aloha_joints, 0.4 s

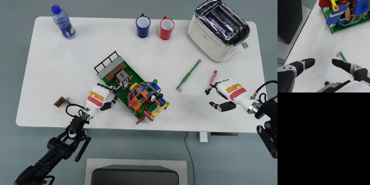R joints 105 -69 -45 88 -57 -2 28, 412 -273 225, -2 54 -84, 90 38 22, 29, tips -8 106 204, -9 158 208, -16 119 145, -37 123 145, -55 128 144. L joints -21 18 -38 -69 118 33 -3, 457 108 69, 35 -65 -67, 84 -10 54, 20, tips -16 124 184, -11 172 183, 1 134 131, 21 141 129, 39 150 128. Camera 182 -12 1023, 29 1 -96, 4 -100 0
[-0.365, 0.316, -0.671, -1.209, 2.067, 0.575, -0.048, 0.21, -0.016, 0.124, 0.184, -0.011, 0.172, 0.183, 0.001, 0.134, 0.131, 0.021, 0.141, 0.129, 0.039, 0.150, 0.128, 1.836, -1.201, -0.784, 1.544, -0.991, -0.027, 0.492, 0.27, -0.008, 0.106, 0.204, -0.009, 0.158, 0.208, -0.016, 0.119, 0.145, -0.037, 0.123, 0.145, -0.055, 0.128, 0.144]

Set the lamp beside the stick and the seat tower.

[-0.281, 0.416, -0.735, -1.388, 2.093, 0.525, -0.010, 0.28, -0.016, 0.124, 0.184, -0.011, 0.172, 0.183, 0.001, 0.134, 0.131, 0.021, 0.141, 0.129, 0.039, 0.150, 0.128, 1.772, -1.024, -0.805, 1.405, -1.144, -0.151, 0.444, 0.25, -0.008, 0.106, 0.204, -0.009, 0.157, 0.208, -0.016, 0.119, 0.145, -0.037, 0.123, 0.145, -0.055, 0.128, 0.144]
